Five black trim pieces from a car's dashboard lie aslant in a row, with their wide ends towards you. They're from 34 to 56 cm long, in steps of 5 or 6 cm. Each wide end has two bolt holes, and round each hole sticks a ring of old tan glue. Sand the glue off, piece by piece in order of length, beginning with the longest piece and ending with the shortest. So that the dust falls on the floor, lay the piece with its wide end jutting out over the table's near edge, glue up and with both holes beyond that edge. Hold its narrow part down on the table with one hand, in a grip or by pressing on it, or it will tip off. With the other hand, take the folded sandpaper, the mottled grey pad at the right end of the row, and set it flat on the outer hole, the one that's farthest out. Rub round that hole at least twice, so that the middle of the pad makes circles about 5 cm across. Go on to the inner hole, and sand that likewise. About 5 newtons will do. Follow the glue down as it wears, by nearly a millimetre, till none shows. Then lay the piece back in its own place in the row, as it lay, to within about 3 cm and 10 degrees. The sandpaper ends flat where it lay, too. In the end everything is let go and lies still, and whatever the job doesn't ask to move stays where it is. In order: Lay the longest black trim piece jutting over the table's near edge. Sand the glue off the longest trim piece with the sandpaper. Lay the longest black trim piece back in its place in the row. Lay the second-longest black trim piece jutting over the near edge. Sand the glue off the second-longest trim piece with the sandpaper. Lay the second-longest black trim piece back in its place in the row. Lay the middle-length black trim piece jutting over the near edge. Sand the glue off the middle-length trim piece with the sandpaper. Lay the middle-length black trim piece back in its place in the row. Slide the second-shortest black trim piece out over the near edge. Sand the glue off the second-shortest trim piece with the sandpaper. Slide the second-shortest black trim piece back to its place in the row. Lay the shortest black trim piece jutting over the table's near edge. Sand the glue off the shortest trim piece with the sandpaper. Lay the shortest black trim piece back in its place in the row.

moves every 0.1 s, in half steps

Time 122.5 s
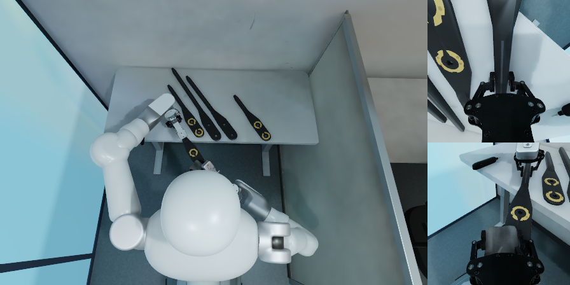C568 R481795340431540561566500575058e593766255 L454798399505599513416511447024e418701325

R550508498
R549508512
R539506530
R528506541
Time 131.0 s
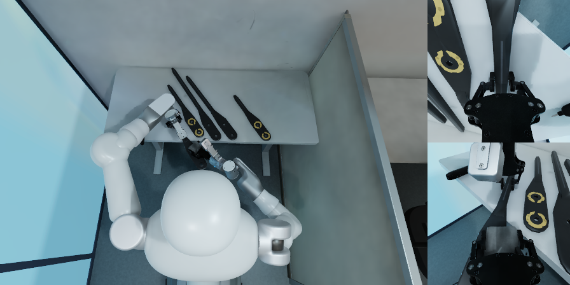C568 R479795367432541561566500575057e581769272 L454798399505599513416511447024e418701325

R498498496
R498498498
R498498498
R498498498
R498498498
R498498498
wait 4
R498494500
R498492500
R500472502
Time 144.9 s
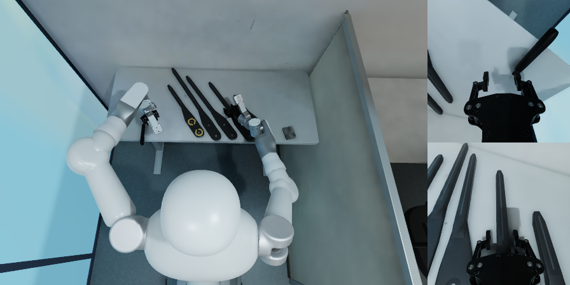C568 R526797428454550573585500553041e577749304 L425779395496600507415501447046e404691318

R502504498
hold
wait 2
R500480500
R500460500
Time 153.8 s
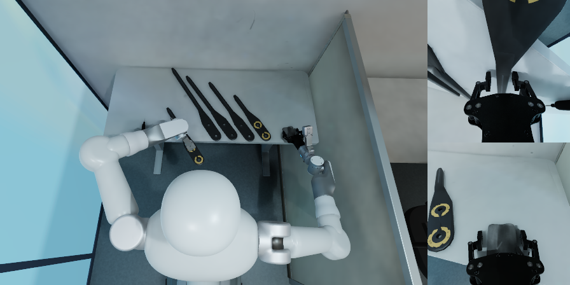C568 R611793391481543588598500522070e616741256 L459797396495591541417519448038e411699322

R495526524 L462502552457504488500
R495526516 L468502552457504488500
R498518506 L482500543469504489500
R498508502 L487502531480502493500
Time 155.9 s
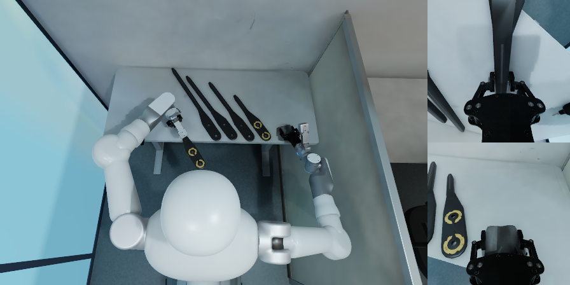C568 R604788391478542588597500524058e617740256 L455798400504599512416510446024e418705325

R386498455500482500490 L498502494
R378496454500482500490 L498502496
R372494452502482500490
R371496450502482500490
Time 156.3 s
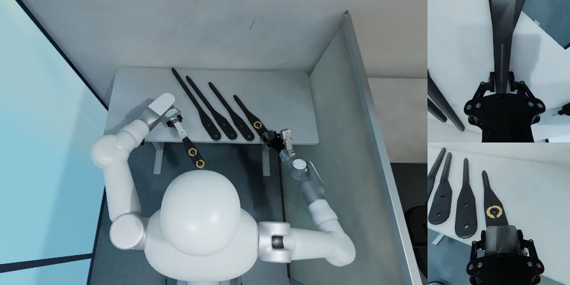C568 R576788381466542584593500537058e617738251 L455798399504599513416511446024e417704325

R369498448500482500490
R371498450500482500490
R369498450500480502490e484532493
R369496450502480502490e478538495
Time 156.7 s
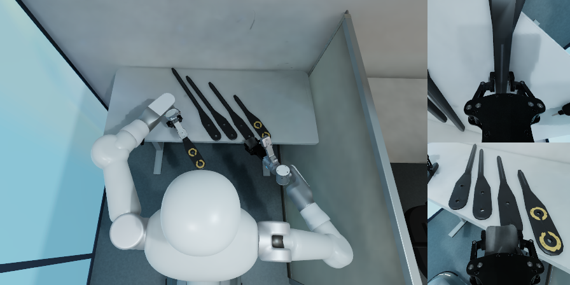C568 R550788370455542579587500550058e615742249 L455798399504599513416511446024e417704325

R370494452502482502490
R370496452500482502490
R370492454502482502490 Le504490502
R370492454502482502490 Le504490502
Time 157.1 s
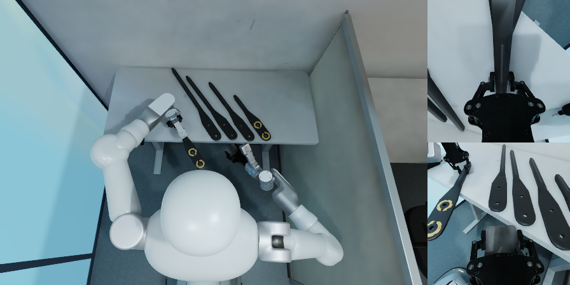C568 R524788360445542572580500560058e610750251 L455798399505599513416511446024e417703325

R368492452502482502490
R370492454502482502490
R372492454502482504490
R374492454502482502490
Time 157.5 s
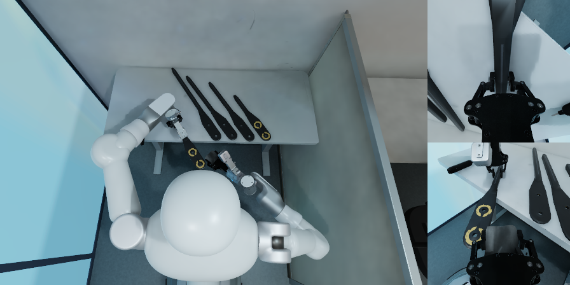C568 R498788350436542565571500570058e601759255 L455798399505599513416511446024e417703325

R396498463500486502490
R419502472500488502490
R459518490
R486528499
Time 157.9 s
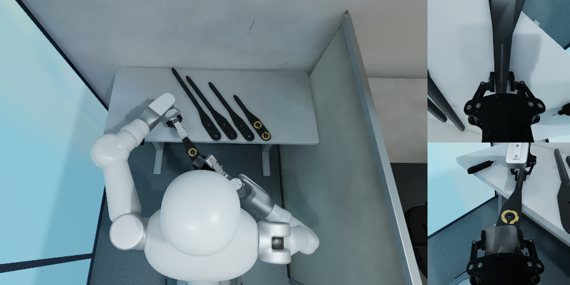C568 R485791345432541560566500575058e594765258 L455798399504599513416511446024e417703325

R498520504
R498506500
R498496502
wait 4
R496504506
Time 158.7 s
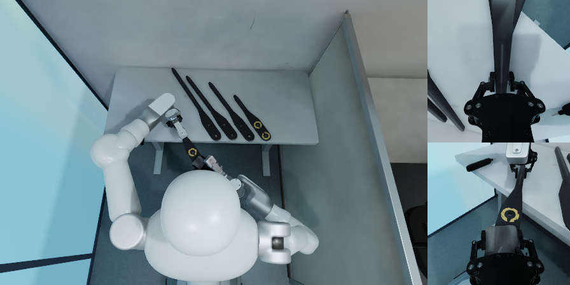C568 R485793345432541560566500575058e594765258 L455798399504599513416511446024e417703325

R494510508
R496514506
R498512504
R500512502
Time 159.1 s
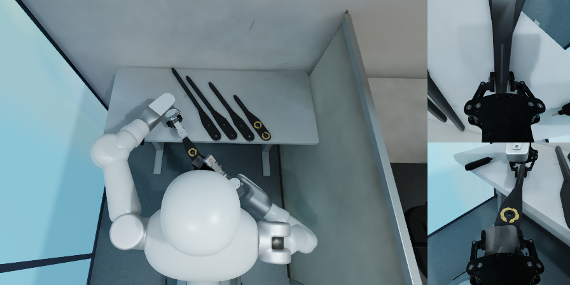C568 R484795346432541560566500575058e593766258 L455798399504599513416511446024e417703325

R500510500
R504508502
R508506504
R504506510
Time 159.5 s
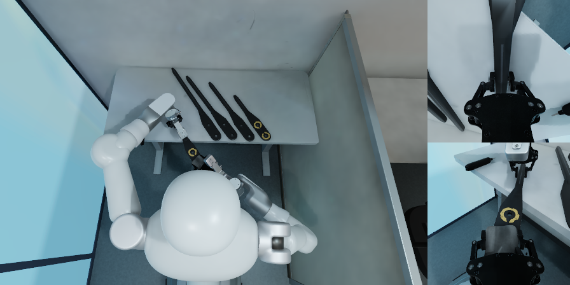C568 R484795346431540560566501575058e593766259 L455798399504599513416511446024e417703325

R501506516
R489506513
R480506505
R477508489
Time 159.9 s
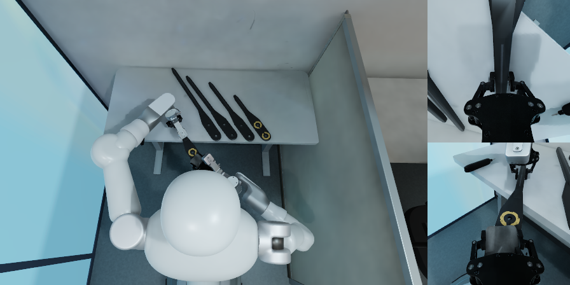C568 R481795348432540561566500575058e591767260 L455798399504599513416511446024e417703325

R479508477
R490508460
R500508450
R524508463
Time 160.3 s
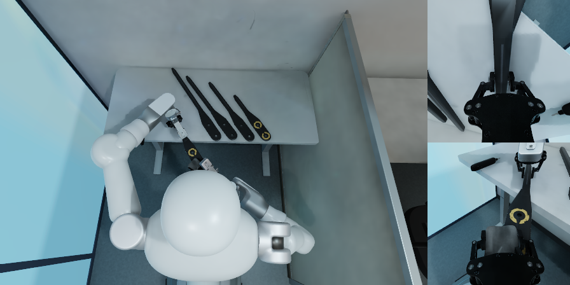C568 R480795342431540561566500575058e591767257 L455798399504599513416511446024e417703325

R541508476
R550508498
R549506512
R539506530
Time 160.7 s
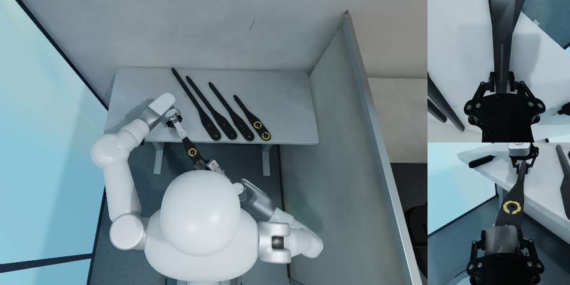C568 R488795341431540560566501575058e597763255 L455798399504599513416510446024e417703325

R528506543
R508504550
R494504550
R474506537
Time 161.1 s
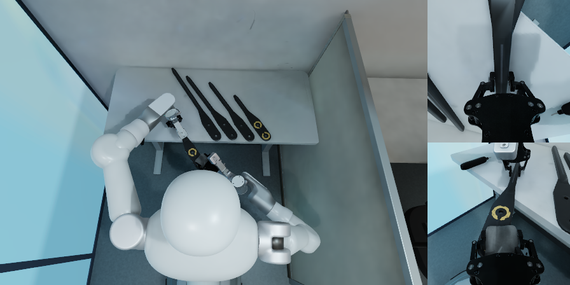C568 R488795350431541560566500575058e595764259 L454798399504599513416510446024e417703325

R463506524
R456506500
R459506486
R468508467
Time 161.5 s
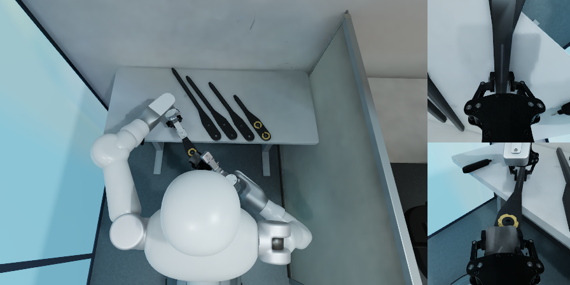C568 R480795351432541561566500575058e589768262 L454798399504599513416510446024e417703325

R480508457
R498508450
R514508449
R534508464
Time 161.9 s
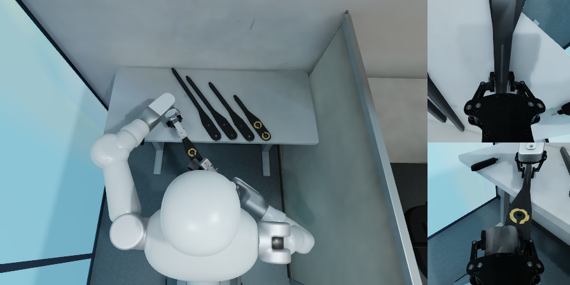C568 R480795342431540560566500575058e591767257 L454798399504599513416510446024e417703325

R545508476e534480464
R550508498e531480477
R549508512
R537506530
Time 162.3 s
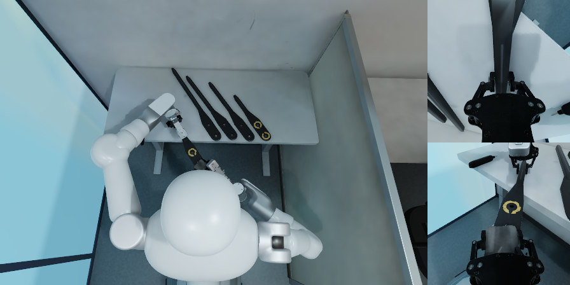C568 R487795341431540560566501575058e596764253 L454798399504599513416510446024e417703325

R528506543
R510506550
R494506550
R474506535
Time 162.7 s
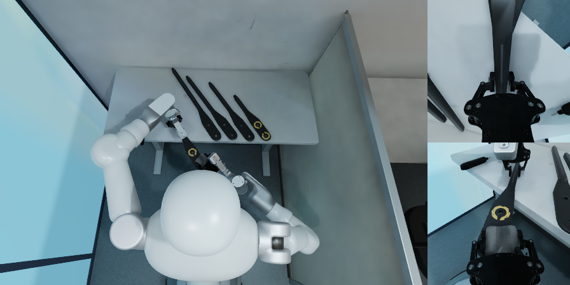C568 R488795350431540560566500575058e594765259 L454798399504599513416510446024e417703325

R463506524
R458506502
R459508488
R468508467
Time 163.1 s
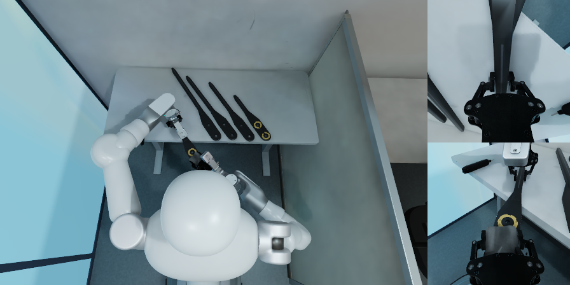C568 R480795350432540561566500575058e589768261 L454798399504599513416510446024e417703325

R478508455
R498508448
R514508449
R534508464
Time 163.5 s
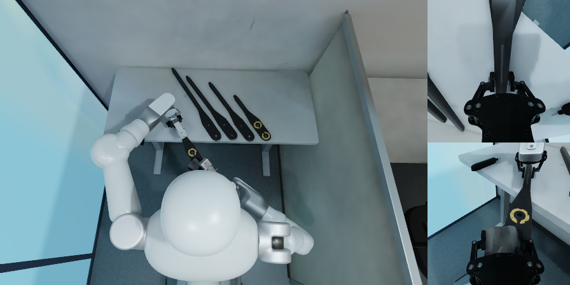C568 R480795341431540560566500575058e591767256 L455798399504599513416510446024e417703325

R545508476
R550508498
R549508512
R540506532
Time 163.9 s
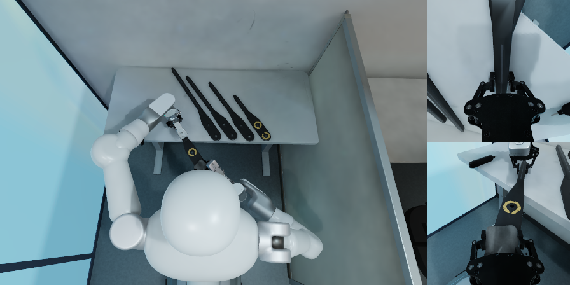C568 R488795341431540560566501575058e596764254 L454798399504599513416510446024e417703325

R528506543
R508506550
R492506548
R493506530
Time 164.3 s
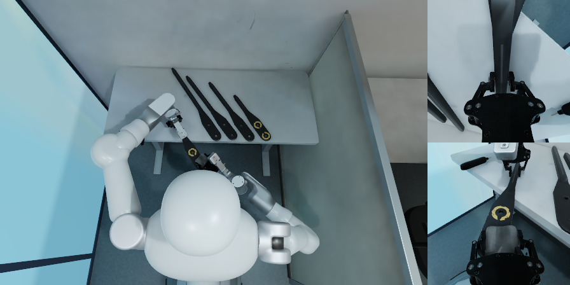C568 R488795349431540560566500575058e595764258 L454798399504599513416510446024e417703325

R500508510
R502508500
R502506500
R502506500
R502508500
R502506500
R502506500
R504506500
R504506500
R502506500
R502506500
R502506500
R496496506
R489488513
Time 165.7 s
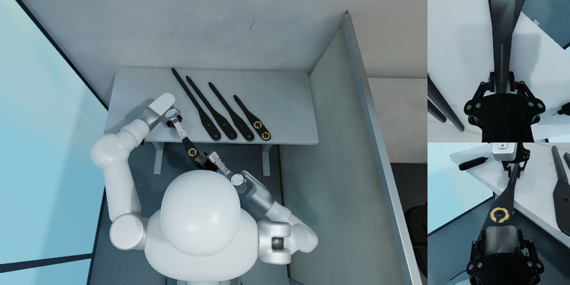C568 R487795351432541560566500575058e593765261 L454798399504599513416510446024e417703325

R462488534
R436490553
R433490555
R442490551
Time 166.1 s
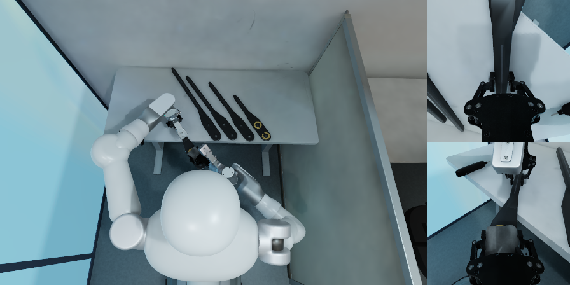C568 R476795360432542560566501575058e583769268 L454798399504599513416510446024e417703325

R465494532
R487500513
R498504504
R500506502
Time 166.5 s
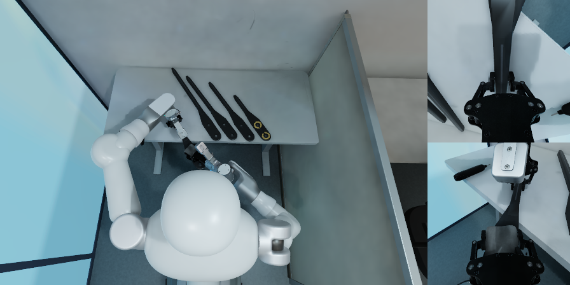C568 R473795363432541560566501575058e580770272 L454798399504599513416510446024e417703325

R504506504
R508506508
R514504503
R522506499
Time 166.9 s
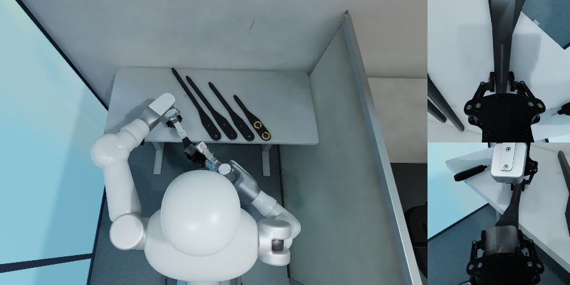C568 R474795363431540560566501575058e580770271 L454798399504599513416510446024e417703325

R519506487
R513504477
R497504472
R483504471
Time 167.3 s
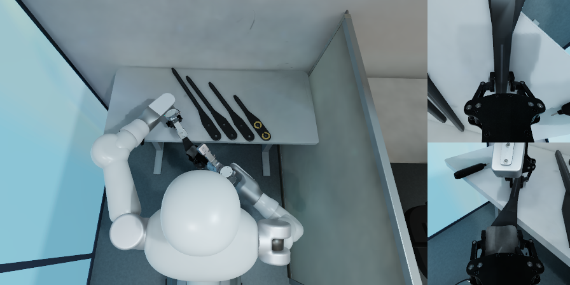C568 R476795360432541561567500574058e582770269 L454798399504599513416510446024e417703325

R463504478
R451502486
R461504512
R471504531
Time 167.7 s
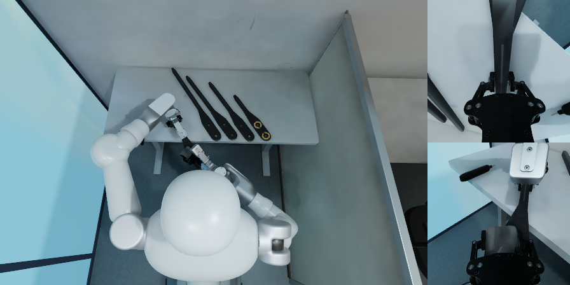C568 R468795360432541561566500575058e577771271 L454798399504599513416510446024e417703325

R494504542
R510504546
R532504541
R546504534
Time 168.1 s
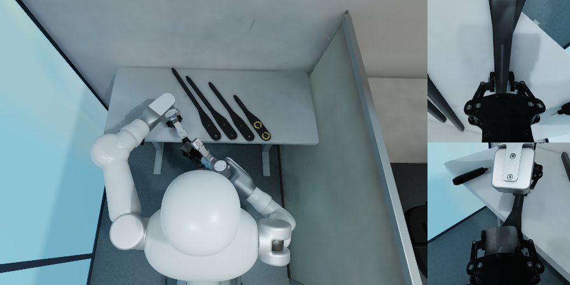C568 R469795367431541560566501576057e576770275 L454798399504599513416510446024e417703325

R555504513
R558504497
R545504474
R530506461e528502457
